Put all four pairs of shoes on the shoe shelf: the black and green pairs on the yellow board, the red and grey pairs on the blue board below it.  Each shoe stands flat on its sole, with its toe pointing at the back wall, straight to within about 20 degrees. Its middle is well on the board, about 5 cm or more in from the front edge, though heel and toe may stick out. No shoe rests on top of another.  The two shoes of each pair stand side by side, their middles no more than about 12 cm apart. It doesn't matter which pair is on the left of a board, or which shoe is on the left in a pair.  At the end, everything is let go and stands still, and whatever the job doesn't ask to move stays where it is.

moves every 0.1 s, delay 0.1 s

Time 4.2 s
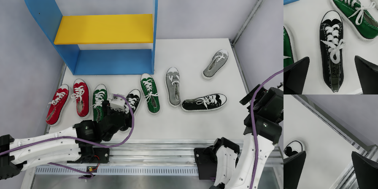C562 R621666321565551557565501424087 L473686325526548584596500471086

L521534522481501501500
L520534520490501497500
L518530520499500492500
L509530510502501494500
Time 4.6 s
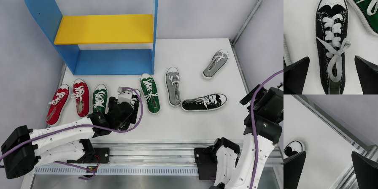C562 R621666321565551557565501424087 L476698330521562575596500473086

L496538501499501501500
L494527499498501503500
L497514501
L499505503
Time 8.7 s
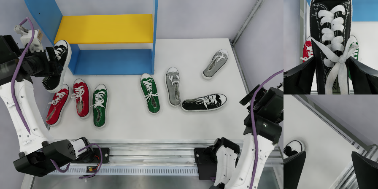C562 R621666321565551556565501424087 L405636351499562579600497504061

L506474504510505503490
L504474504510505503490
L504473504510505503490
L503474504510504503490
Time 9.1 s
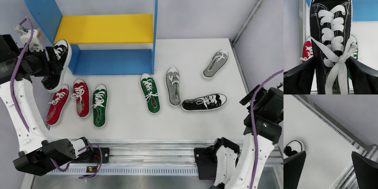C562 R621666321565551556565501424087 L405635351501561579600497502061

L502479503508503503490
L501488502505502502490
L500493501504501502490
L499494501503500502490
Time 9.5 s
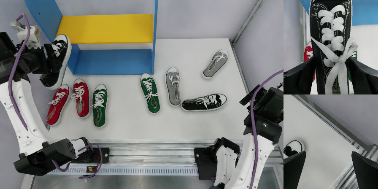C562 R621666321565551556565501424087 L406631352503557582600498498061

L498495501502499502490
L499498501
hold
hold
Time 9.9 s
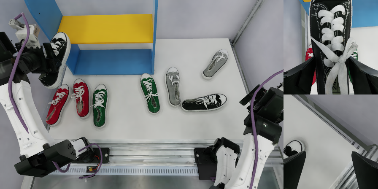C562 R621666321565551556565501424087 L406629352502555584600499498061

hold
L499502500
L499502500
L499502500
L499501500
hold
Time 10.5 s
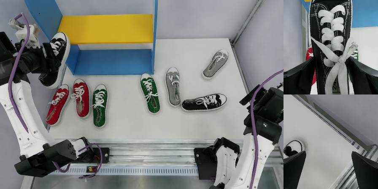C562 R621666321565551556565501424087 L405629352501555584600500499061

hold
hold
hold
hold
hold
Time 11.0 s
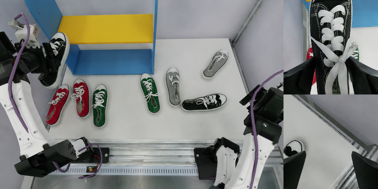C562 R621666321565551556565501424087 L405629352500555584600500499061

L500502500
L500502500
L500502500
L498501518501499500490
L495499535503497500490
L496501557502497500490
L496502571503497500490
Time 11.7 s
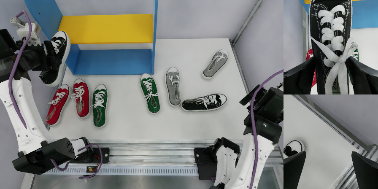C562 R621666321565551556565501424087 L405630359501556583600500499061

L497502577503498501490
L498503576503498501490
L498502571502498501490
L499501567502498500490
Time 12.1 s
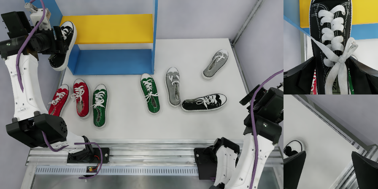C562 R621666321565551556565501424087 L406634382503558582600499497061

L500501562501498500490
L501503559
L501503552
L502506544
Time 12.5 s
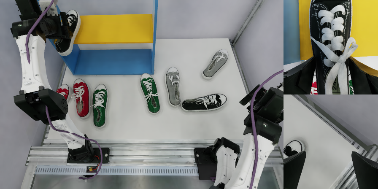C562 R621666321565551556565501424087 L406635401503556583600500497061

L501506531500499500490
L500506522501499500490
L500506508
L500501502500499500490
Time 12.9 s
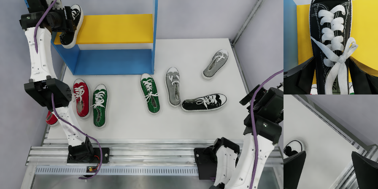C562 R621666321565551556565501424087 L406638412503556583600500496061

hold
hold
L500499500500499500524
L500499500500499500524
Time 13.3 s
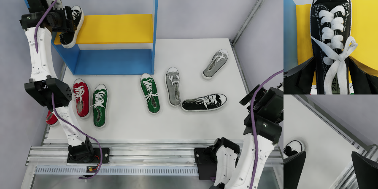C562 R621666321565551556565501424087 L406638413503556583600500497061

L500499500500499500523
L501506499
L501513496495499499500
L501514495494499499500
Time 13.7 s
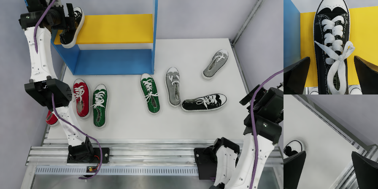C562 R621666321565551556565501424087 L406634414503551586600500497084

L500514495495499499500
L501503493495500499500
L502492491496500498500
L501482487499500499500
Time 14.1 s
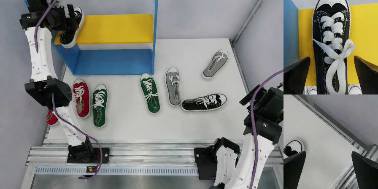C562 R621666321565551556565501424087 L406635413503554584600500497084

L499483484501500500500
L498494468496500500500
L498491456496500501500
L498474439503501502500
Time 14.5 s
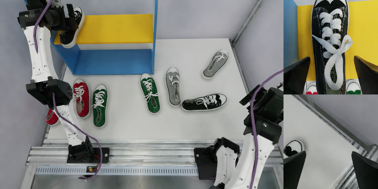C562 R621666321565551556565501424087 L407636409503559581600498497084

L496463425509501503500
L493464416513499504500
L493465418516498504500
L510482435515495504500
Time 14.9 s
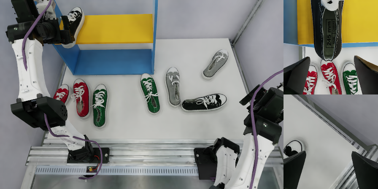C562 R621666321565551556565501424087 L407632382500557582600498502084

L526500453513491504500
L544518473510489502500
L555527485509488501500
L557528491509486499500
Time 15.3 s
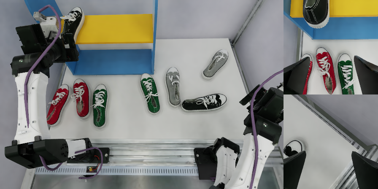C562 R621666321565551556565501424087 L422638367497553585600500504084

L554527492509484499500
L554525492510484498500
L554525492510484498500
L555527491510484497500
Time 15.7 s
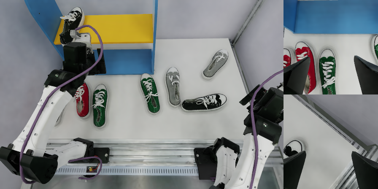C562 R621666321565551556565501424087 L446651362494551586600501506084

L556528491509484496500
L558533492508484497500
L559539492506485498500
L558542489505486499500
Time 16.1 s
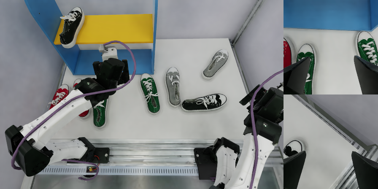C562 R621666321565551556565501424087 L469661357491548587599500511084

L557541488505487499500
L556539488505487500500
L557533489506488500500
L552525492506490500500
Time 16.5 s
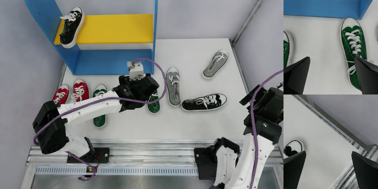C562 R621666321565551556565501424087 L489676352487549586599502514084

L544521492505491501500
L531514496505493501500
L523508499504495502500
L508502501504496503500
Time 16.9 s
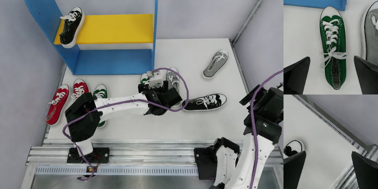C562 R621666321565551556565501424087 L508686349485548586598499518084

L498497503504497504500
L492495503504497504500
L491495503503497505500
L491495503503497505500
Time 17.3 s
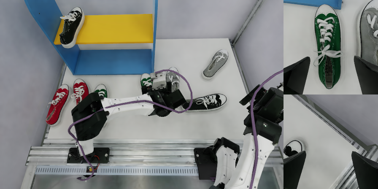C562 R621666321565551556565501424087 L510686349485548587598497519084

L491495503503498505500
L493496503502498505500
L495497502502499504500
L497498501
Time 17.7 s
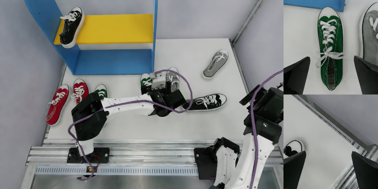C562 R621666321565551556565501424087 L508685350481545587598500521084

hold
hold
hold
hold
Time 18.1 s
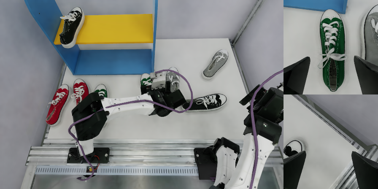C562 R621666321565551556565501424087 L507685350480544588598502521084

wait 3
L505512508495501497500
L508524516490501494500
L509537523488501493500
L508545527488500491500
L507547521492500492500
L507546512496501494500
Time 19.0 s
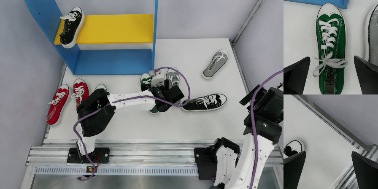C562 R621666321565551556565501424087 L508695357480552583597500524084

L502544501496502498500
L496541496495502501500
L496527496496502500500
L498516497497501499500
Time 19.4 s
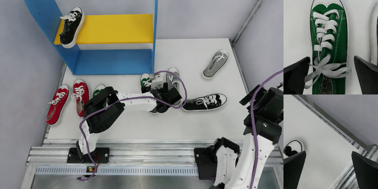C562 R621666321565551556565501424087 L507705357479553582597502523084

L500509498497501498500
L500508499497501498500
L500508499497501498500
L500507499497501498500
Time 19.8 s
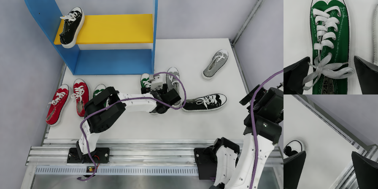C562 R621666321565551556565501424087 L507706357479553582597502523084

L499507499497501499500
L498506499
L497504500
L498502500
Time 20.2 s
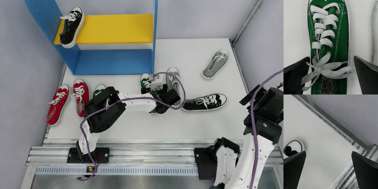C562 R621666321565551556565501424087 L507708357481555581597501522084

hold
hold
hold
hold
L500499500501500500460
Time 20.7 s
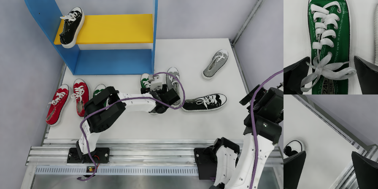C562 R621666321565551556565501424087 L507708357481556581597501522084

L500499500501500500460
L500499500501500500460
L500499500501500500460
L500499500501500499460
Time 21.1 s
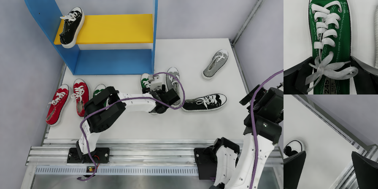C562 R621666321565551556565501424087 L507709357481556581598502522068

L500499500501500499460
L495487498499500503490
L491474495497500506490
L486450495498502506490
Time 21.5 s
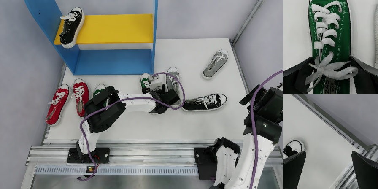C562 R621666321565551556565501424087 L507708357481556581598502522068

L483425495499505505490
L477404496502507503490
L477388500507508498490
L473386502509508497490
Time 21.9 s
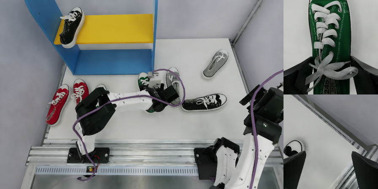C562 R621666321565551556565501424087 L502697353481558579598510516068

L469392500508508498490
L467399498506509500490
L467402497506509500490
L468401496506509499490
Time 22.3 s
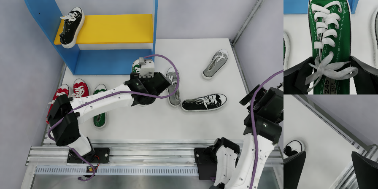C562 R621666321565551556565501424087 L492668353489555583599509507068

L468400495507509498490
L471405496507508496490
L473413496508506495490
L479428498508504493490
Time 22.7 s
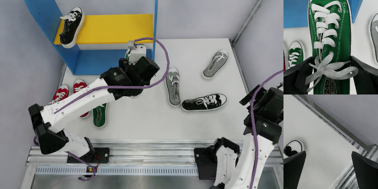C562 R621666321565551556565501424087 L485645352496552586600508500068

L485440500508502492490
L491455500507501492490
L494464500507500492490
L496469499506500493490
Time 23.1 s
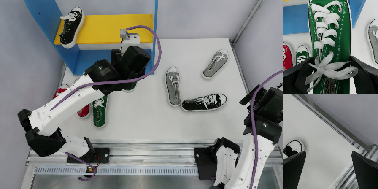C562 R621666321565551556565501424087 L482637352498550587600508498068

L496471499506500492490
L496470500506499492490
L497470500507499491490
L497471500507499492490
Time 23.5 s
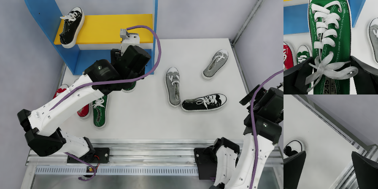C562 R621666321565551556565501424087 L482635352499550587600507498068

L497478500506499493490
L499486501504499496490
L502495503502499498490
L503500504
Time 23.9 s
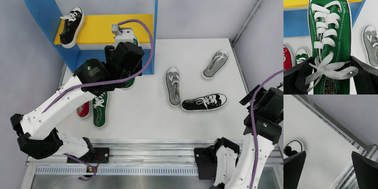C562 R621666321565551556565501424087 L481629351501546589600501498068

L503503504
L502504504
L502504503
L502504503
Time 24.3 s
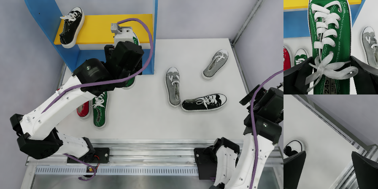C562 R621666321565551556565501424087 L481628351502545589600500498068

L501504502
L500503501
hold
hold
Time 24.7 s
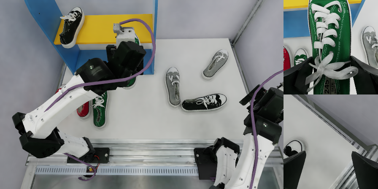C562 R621666321565551556565501424087 L482630352501546589600501498068

hold
hold
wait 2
L505498516501503499490
L511497533502505497490
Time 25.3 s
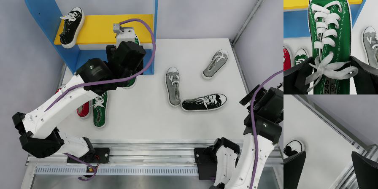C562 R621666321565551556565501424087 L481630352500545589600501499068

L512499555502506498490
L518503567501508498490
L520506572500509499490
L519507572499510499490
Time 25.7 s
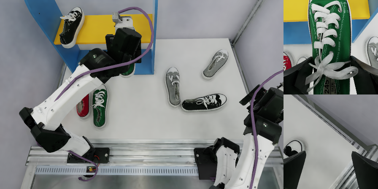C562 R621666321565551556565501424087 L479631371496545589600503503068

L518505568499510498490
L517504565499510498490
L516504561499509497490
L516505558499509498490
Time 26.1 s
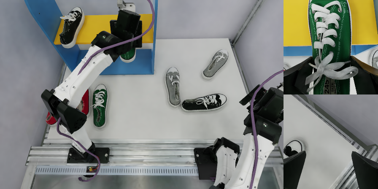C562 R621666321565551556565501424087 L479635393496547588600504503068

L514505551499508498490
L513505544499508498490
L512506531499507498490
L512506522500507497490
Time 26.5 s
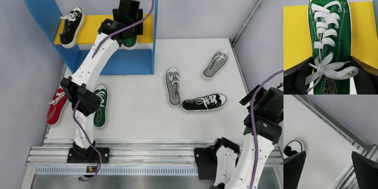C562 R621666321565551556565501424087 L480636411496545589600503503068

L511505508499507498490
L511503501499507498490
L511503500499507498490
L511502500499506498490
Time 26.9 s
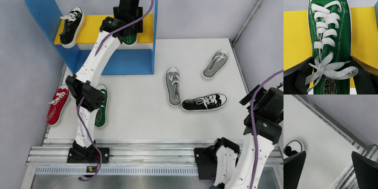C562 R621666321565551556565501424087 L479637413496545589600503503068

L512502500499506498519
L511502500499506498519
L511502500499506498518
L511508498497506499500
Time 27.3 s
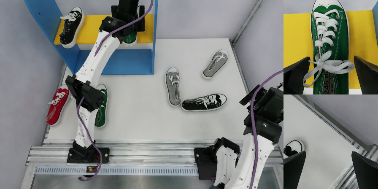C562 R621666321565551556565501424087 L480634414498542591600501502086

L508513497495505500500
L506513497496504501500
L503512497496502501500
L500495497500501502500
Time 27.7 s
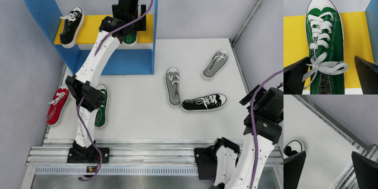C562 R621666321565551556565501424087 L482635414502542591600500498086

L497476496504500502500
L497474489503499501500
L498476482
L497490465497496501500
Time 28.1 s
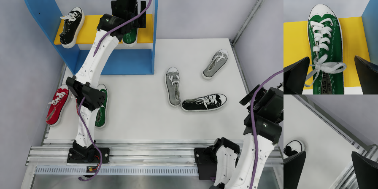C562 R621666321565551556565501424087 L482628413503539592600499497086

L494495450493494501500
L493483428497493499500
L492469415503492495500
L487472406506492495500
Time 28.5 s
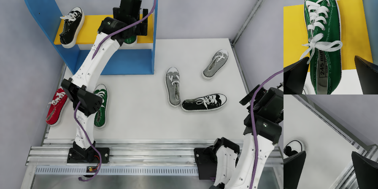C562 R621666321565551556565501424087 L483634397501549587600505496086

L486473409509492493500
L477496425508492492500
L469518439506492493500
L459540453503492494500
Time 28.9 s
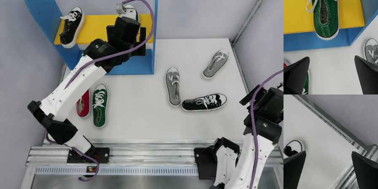C562 R621666321565551556565501424087 L479632368503546589600501496086

L454548461502492495500
L453549463502493495500
L451549464502493496500
L450550464501493496500
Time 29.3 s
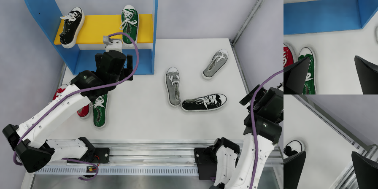C562 R621666321565551556565501424087 L464652354499550587600503499086

L452553463500494496500
L453557462499495497500
L454559461498496498500
L458554465498497499500
